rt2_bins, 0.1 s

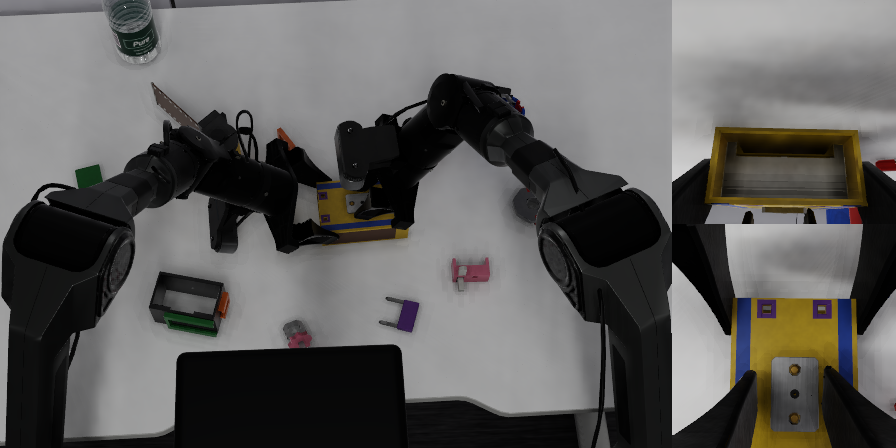R 383 -44 55, -4 48 -87, 100 7 0, 34. L 383 5 29, 5 -71 -71, 100 7 0, 72. Camera -193 17 1144, 45 -2 -89, -5 -100 0

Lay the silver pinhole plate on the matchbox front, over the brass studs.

0 128 126 134 128 128 128 171 128 128 128 128 128 128 103
